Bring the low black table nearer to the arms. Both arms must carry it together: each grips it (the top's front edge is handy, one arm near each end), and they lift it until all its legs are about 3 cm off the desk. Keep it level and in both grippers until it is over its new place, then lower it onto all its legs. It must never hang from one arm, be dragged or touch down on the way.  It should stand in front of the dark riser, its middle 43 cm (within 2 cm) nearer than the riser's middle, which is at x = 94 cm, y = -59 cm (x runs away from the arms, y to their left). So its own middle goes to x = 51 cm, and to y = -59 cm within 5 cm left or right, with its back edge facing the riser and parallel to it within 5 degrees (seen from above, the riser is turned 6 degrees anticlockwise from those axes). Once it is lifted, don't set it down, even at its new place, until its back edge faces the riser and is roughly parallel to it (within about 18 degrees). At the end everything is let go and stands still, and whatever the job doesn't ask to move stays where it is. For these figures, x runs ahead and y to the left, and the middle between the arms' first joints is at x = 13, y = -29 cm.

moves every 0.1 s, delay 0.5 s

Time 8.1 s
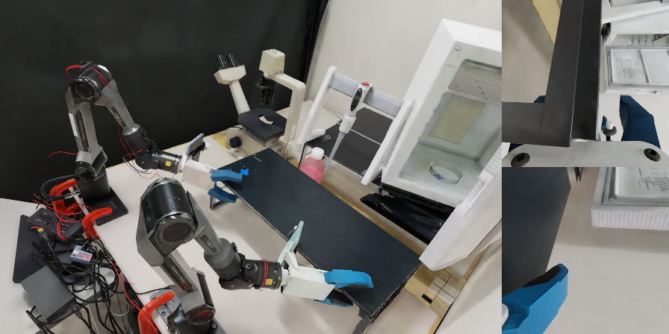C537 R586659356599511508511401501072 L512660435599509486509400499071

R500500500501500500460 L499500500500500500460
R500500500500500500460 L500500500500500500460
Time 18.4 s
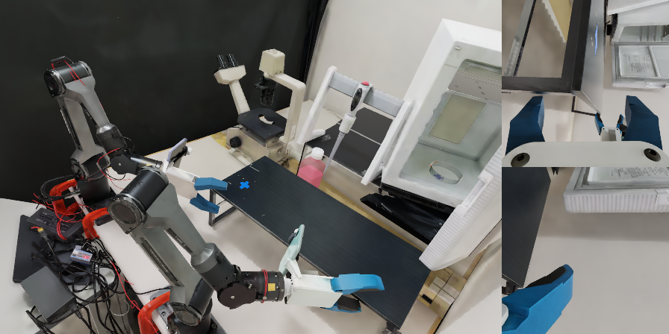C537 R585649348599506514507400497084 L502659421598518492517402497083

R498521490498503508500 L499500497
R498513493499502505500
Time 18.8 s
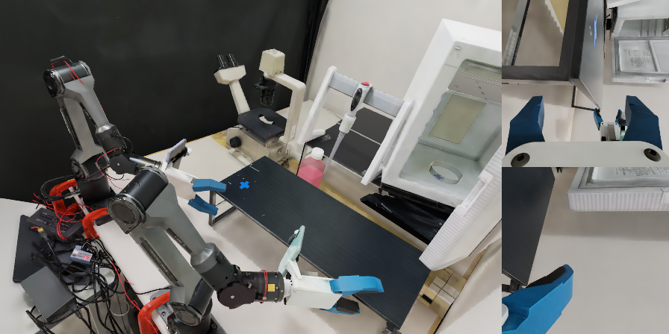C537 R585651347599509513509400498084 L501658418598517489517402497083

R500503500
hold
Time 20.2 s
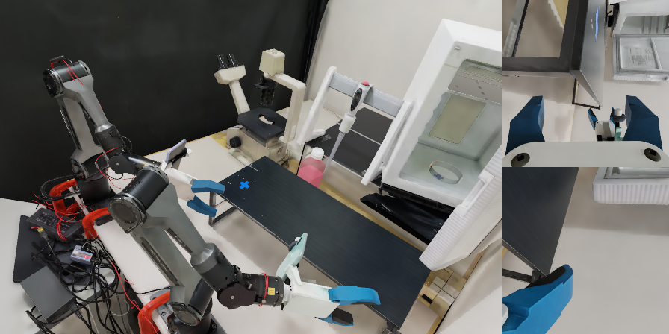C537 R584657344598517510517402501084 L500659417598518488518402497083

hold
hold
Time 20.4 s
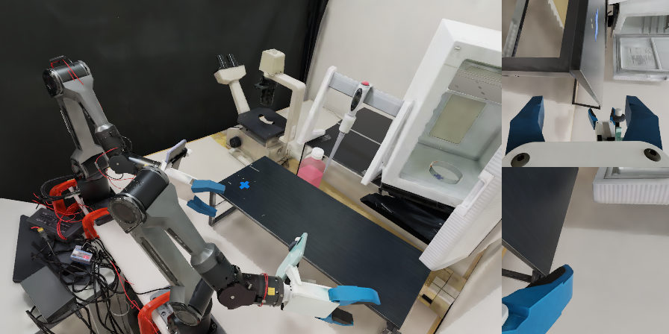C537 R584657344598517510517402501084 L500659417598518488518402497083

hold
hold
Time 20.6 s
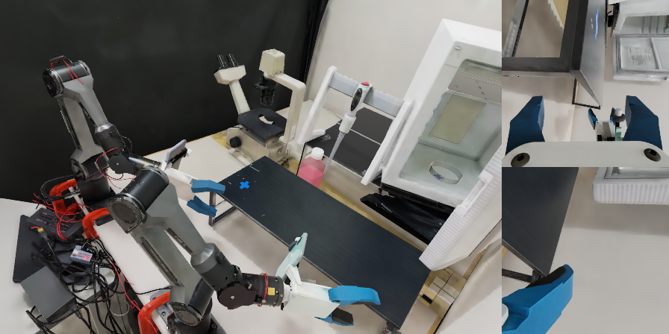C537 R584657344598517510517402501084 L500659417598518488518402497083

done
